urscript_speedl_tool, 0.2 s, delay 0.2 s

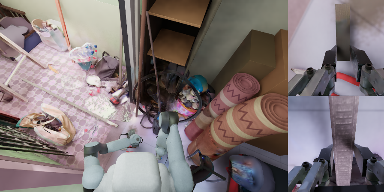R 199 1477 280, 11 95 29, -93 -1 37, 32. L -124 1517 340, -26 94 20, 95 22 23, 19. Camera 1563, 2 87 49, 100 -2 0

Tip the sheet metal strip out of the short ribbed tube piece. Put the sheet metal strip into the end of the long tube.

speedl(in_tool([0.004, 0.041, 0.012, -0.25, -0.02, -0.68]), a=5) # right
rq_move(189) # right
speedl(in_tool([0.070, -0.023, 0.026, 0.11, 0.01, -0.52]), a=5) # left
rq_move(221) # left
